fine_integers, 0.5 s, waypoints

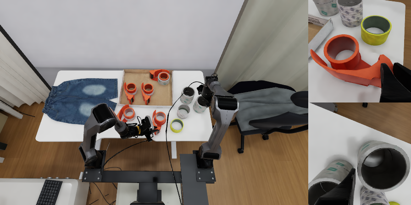R 369 -365 127, 3 -11 -99, -94 -34 1, 99. L 175 -38 87, 27 -77 -57, -94 -33 0, 12. Camera -163 -19 1061, 48 -1 -88, 0 -100 1
36926,-36458,12703,25114,-17612,1385,9934,17459,-3822,8695,19565,-13791,10164,1179

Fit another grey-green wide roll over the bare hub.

36925,-36451,9469,25111,-17722,1549,9938,17384,-3769,8529,19782,-13991,9846,1176
